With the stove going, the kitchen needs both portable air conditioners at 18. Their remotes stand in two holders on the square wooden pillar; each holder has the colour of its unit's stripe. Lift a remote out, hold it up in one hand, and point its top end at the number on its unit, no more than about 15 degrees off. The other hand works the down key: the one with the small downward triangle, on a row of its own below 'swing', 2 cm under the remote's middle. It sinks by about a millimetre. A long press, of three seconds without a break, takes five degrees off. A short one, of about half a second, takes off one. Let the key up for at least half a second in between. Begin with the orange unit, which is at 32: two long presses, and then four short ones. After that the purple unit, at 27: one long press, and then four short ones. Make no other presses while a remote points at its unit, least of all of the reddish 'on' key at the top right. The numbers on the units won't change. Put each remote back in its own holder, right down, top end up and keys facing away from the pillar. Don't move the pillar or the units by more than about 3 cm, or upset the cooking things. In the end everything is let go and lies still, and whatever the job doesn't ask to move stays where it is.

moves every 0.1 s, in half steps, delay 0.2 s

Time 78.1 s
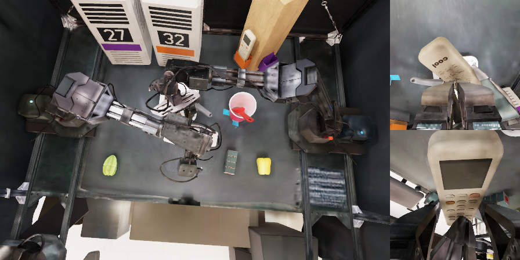C575 R490680296506590457584519552045 L493676296478590538596526494000

L496510498
L496504498
L496498498
L494488500
L496476500
L498480498
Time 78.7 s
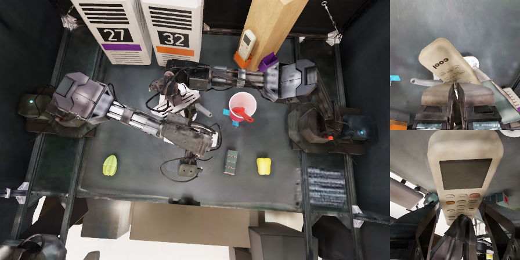C575 R490680296506590457584519552045 L493677296478590538596526494000

L500490500
R500502504
hold
L500518500
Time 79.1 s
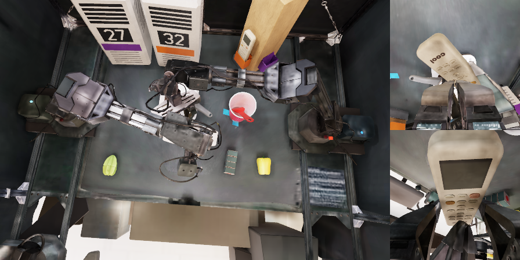C575 R490680296506590457583519552045 L493674296477590538596526495000

L502536498
L500532498
L496518500
L496512498
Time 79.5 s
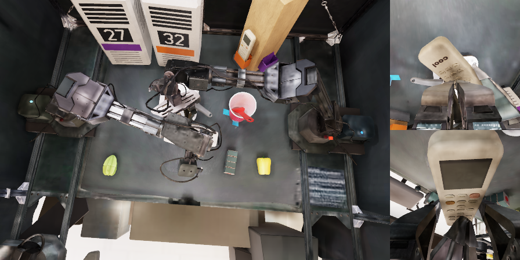C575 R490680296506590458583519552045 L494676296478590538596526494000

L496510496
L496504496
L494498498
L494486498
L494476498
L496480498
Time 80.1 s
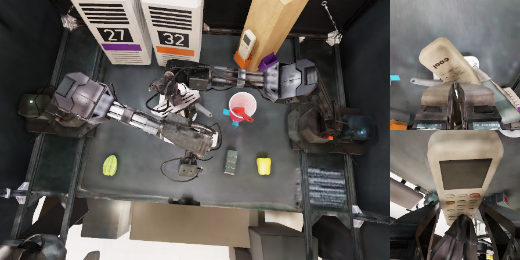C575 R490680296506590458584519552045 L493677296478590538596526494000

L500490498
L500496498
hold
L500518498
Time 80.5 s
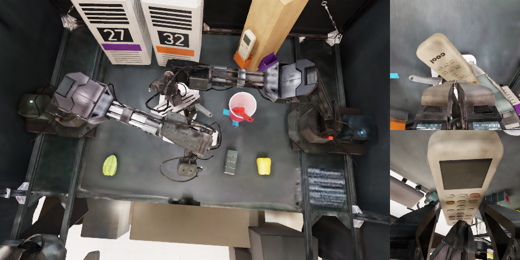C575 R490680296506590457584519552045 L493674296477590538596526495000

L502536498
L500532498
L498518498
L496512498
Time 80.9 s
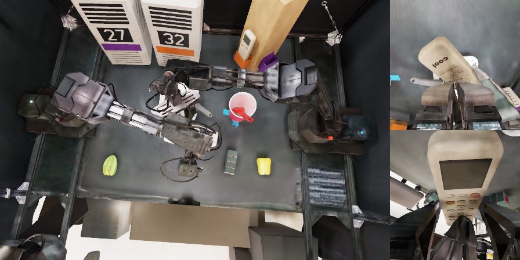C575 R490680296506590458584519552045 L493677296478590538596526494000

L496510496
L496504496
L496498498
L496488498
L496476498
L496480500
L498490500
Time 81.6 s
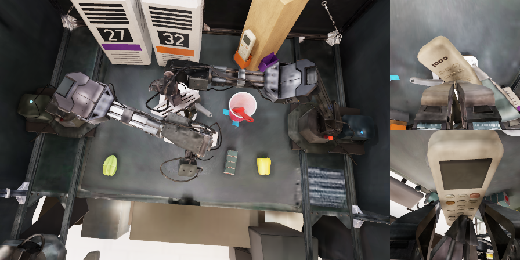C575 R490680296506590457584519552045 L493676296478590538596526495000

hold
hold
L500516498
L502534498
L500532498
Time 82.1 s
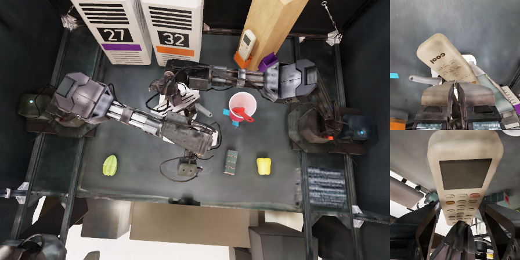C575 R490680296506590457584519552045 L493674296477590538596526495000

L496518500
L496512498
L496510498
L496490498
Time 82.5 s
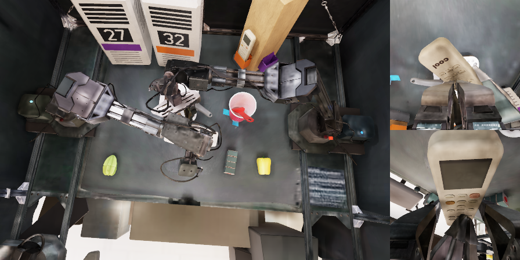C575 R490681297506591458584518552045 L494677296478590538596526494000

L494468500
L515446489495500486500
L539432481490500469500
L533450482492500475500
